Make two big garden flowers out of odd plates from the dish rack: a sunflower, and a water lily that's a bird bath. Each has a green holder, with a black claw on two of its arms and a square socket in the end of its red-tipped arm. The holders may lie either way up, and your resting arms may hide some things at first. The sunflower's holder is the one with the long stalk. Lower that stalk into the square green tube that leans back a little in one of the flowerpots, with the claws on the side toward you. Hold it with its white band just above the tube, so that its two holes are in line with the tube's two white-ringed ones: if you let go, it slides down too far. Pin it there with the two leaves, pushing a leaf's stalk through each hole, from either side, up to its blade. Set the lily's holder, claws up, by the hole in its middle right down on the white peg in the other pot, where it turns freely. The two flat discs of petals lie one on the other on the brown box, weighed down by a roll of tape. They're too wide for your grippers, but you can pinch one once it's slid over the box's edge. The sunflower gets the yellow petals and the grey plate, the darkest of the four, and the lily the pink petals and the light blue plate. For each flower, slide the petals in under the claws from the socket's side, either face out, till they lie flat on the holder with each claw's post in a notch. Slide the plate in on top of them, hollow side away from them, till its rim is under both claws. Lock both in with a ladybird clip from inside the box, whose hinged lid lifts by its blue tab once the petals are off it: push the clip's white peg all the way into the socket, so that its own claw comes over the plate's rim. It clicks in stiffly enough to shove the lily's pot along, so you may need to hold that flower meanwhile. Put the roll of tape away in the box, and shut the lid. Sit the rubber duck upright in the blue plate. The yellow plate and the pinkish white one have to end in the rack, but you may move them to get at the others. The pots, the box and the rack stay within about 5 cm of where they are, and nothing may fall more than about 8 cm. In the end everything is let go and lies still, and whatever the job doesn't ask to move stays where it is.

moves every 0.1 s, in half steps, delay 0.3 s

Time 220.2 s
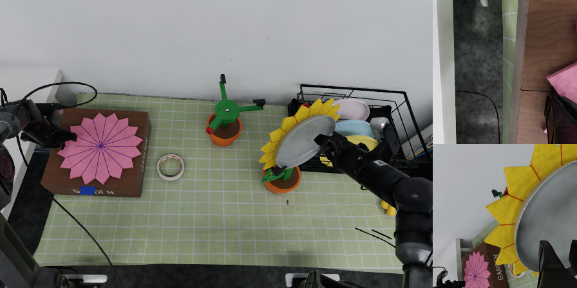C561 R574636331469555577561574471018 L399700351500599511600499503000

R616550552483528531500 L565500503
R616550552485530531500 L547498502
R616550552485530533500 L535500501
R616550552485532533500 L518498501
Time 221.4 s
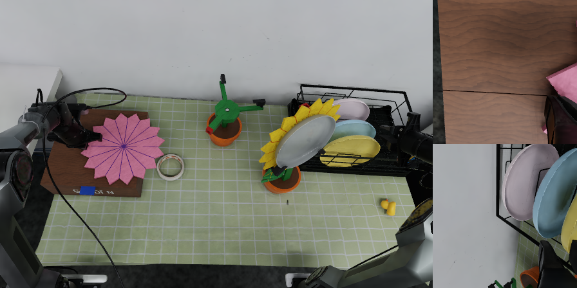C561 R631660354483565574501576435018 L414701351500599512600500503000

R494506498497496505500
R494506500497496505500
R494506500
R494506498
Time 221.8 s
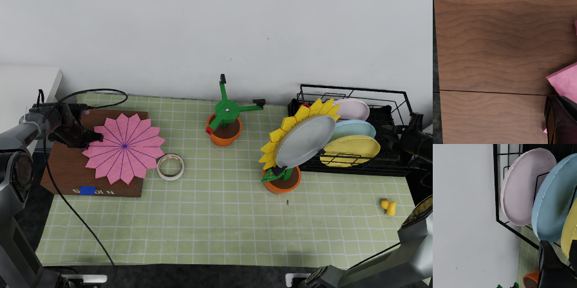C561 R632661354484565574500575434018 L414700351500599512600500503000

R496502499
hold
hold
hold
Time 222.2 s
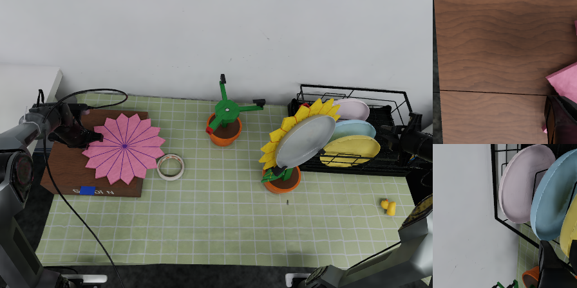C561 R631661354481566573499574433018 L414700351500599512600500503000

L498476499
L494452498
L516442488493512511514
L537440477488522520507
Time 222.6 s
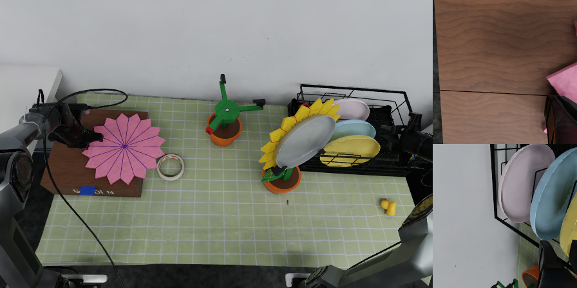C561 R631661354481566573499574433018 L414700352500599513600500503000

L566446462486540538509
L585448453485552550505
L588452451490556559513
L579456453497556565510
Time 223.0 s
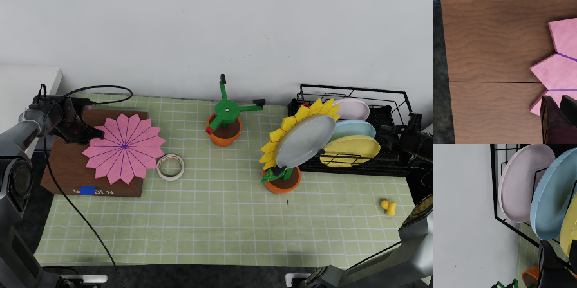C561 R631661354481566573499574433018 L420690350492599511599509491009

L569468467508550562512
L563478480515548558508
L569492490522548549511
L576502494527550545508
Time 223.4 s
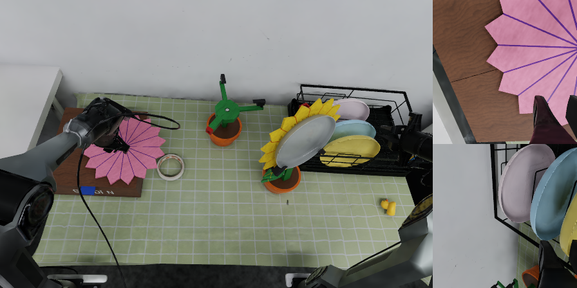C561 R631661354481566573499574433018 L437683343464591519582540459025

L593514492530556535510
L610526490530562527507
L617536482524564517510
L617538472520562512508
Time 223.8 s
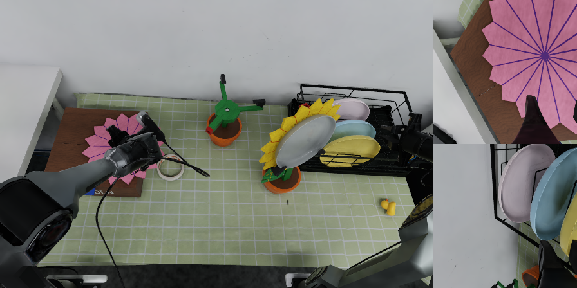C561 R631661354481566573499574433018 L451682341453576545553565445039

L585528475514544508500
L556520484509530505500
L522512494505514503500
L504508499503504503500
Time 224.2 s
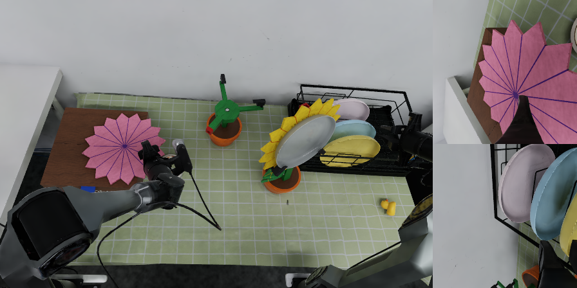C561 R631661354481566573499574433018 L471687336469566568527575439049

L494506500
L494508500
L492508500
L492508500
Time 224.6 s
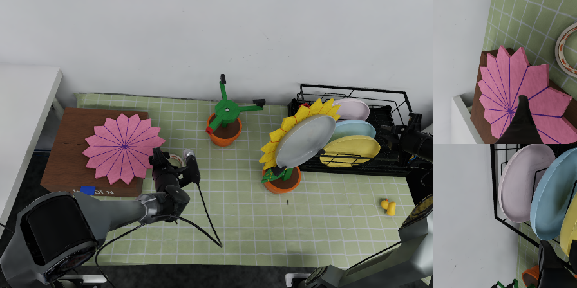C561 R631661354481566573499574433018 L474688336474565571524576440049

L494504500
L494502500
L496498501
L496498501
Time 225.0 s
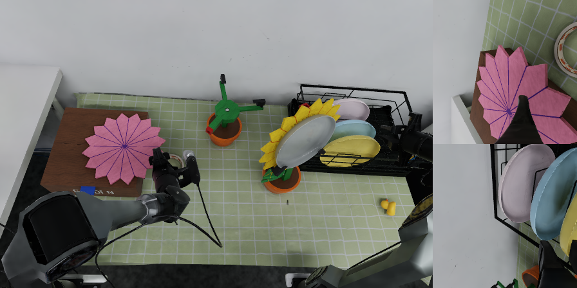C561 R631661354481566573499574433018 L474689336473565571523576439049

L498498501
hold
hold
hold
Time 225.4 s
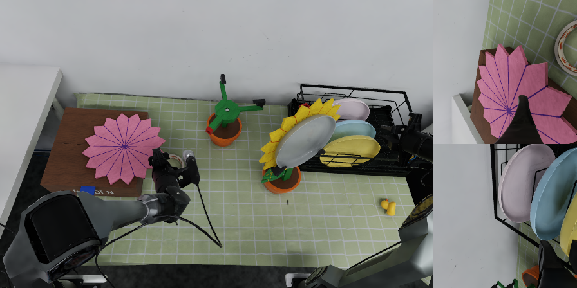C561 R631661354481566573499574433018 L473689336472564571523576440049

hold
L497512518500486500500
L493526533500472500500
L490534545501464498500
L483536547501462498500
L478534544501474498495
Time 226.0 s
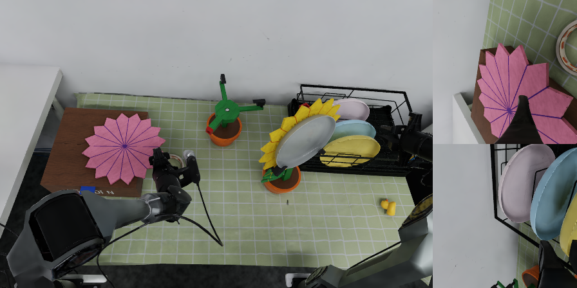C561 R631661354481566573499574433018 L474691338468564570524577441049

L475532541499484498495
L476530537499492498492
L480528536501496496495
L492520529
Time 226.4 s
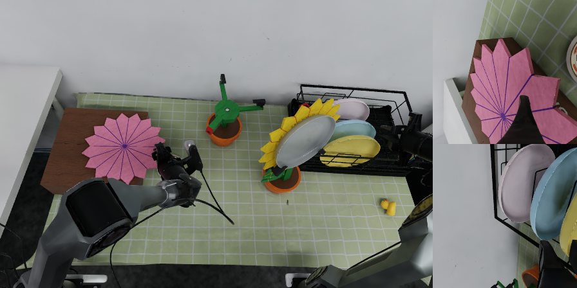C561 R631661354481566573499574433018 L471697344457564564533577446045

L498512522
L504506516
L508502510
L508500508
